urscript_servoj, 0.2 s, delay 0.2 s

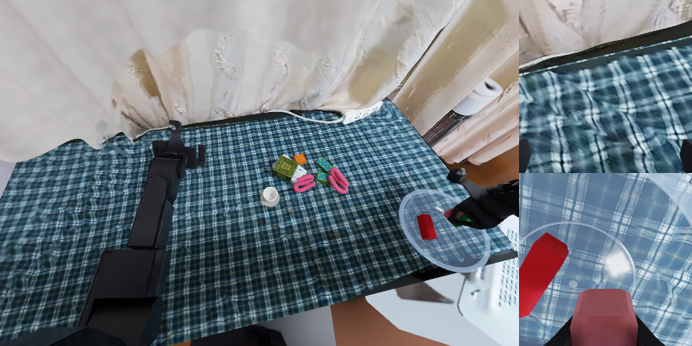R joints -43 81 87 -87 -70 13 44, 370 -515 63, 1 -1 -100, 46 -89 1, 31. L joints 6 -8 -1 87 0 -1 -35, 607 260 62, 84 6 -54, -2 -99 -14, 99. Torso joints 60. Base. Camera 216 24 573, 50 -1 -87, 0 -100 1
servoj([-0.7420, 1.4157, 1.5225, -1.5202, -1.2165, 0.2246, 0.7638]) # right
rq_move(177) # right
servoj([0.0964, -0.1476, -0.0160, 1.5195, 0.0070, -0.0130, -0.6177]) # left
rq_move(2) # left
set_torso([0.060])
set_base([0.000, 0.000, 0.0000])

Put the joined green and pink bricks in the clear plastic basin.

servoj([-0.7176, 1.3768, 1.5424, -1.4503, -1.1930, 0.2538, 0.7134]) # right
rq_move(217) # right
set_base([0.000, 0.000, 0.0004])
